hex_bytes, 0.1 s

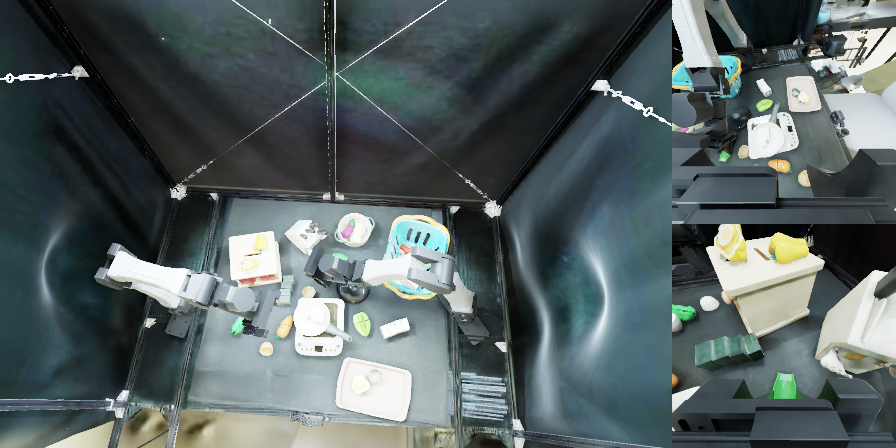R -78 1373 414, -72 62 30, 37 -2 93, 32. L -184 1156 218, 72 67 -18, -26 2 -97, 73. Camera 1385, -1 92 40, 100 1 0

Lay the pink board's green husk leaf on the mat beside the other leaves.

7FB8057FF800800800A7E800800800800800800034
